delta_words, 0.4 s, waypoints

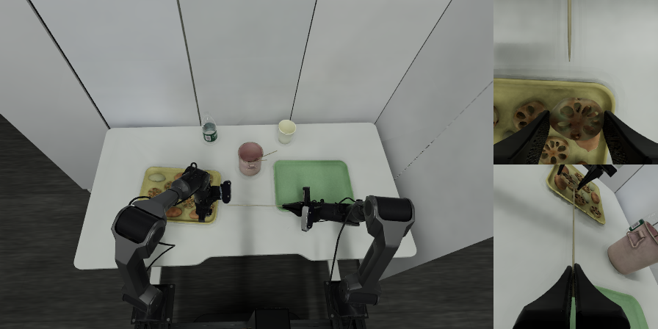R 157 967 393, -87 39 29, 0 -59 80, 1. L -125 982 397, 5 100 -1, -4 0 -100, 56. Camera 1034, 1 86 50, 100 -2 0

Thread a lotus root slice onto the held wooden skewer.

R right 0 tipaway 0 close 1 L right 3 up 4 away 4 tipaway 0 close 2
